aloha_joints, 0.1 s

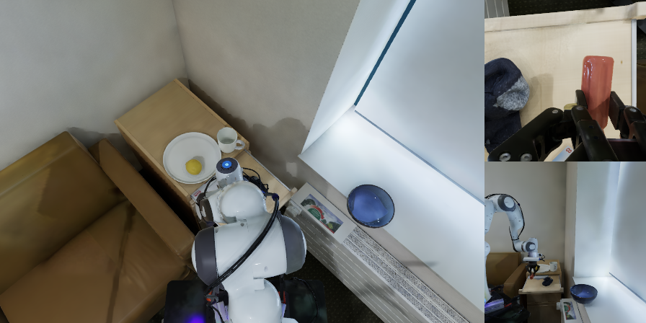R joints 6 19 1 -140 -9 152 -24, 449 53 70, -11 -8 -99, -62 79 0, 28. Camera 66 46 1290, 44 -1 -90, 1 -100 2
[0.108, 0.334, 0.025, -2.438, -0.163, 2.652, -0.412, 0.32]

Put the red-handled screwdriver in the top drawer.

[0.109, 0.313, 0.016, -2.463, -0.167, 2.660, -0.426, 0.00]
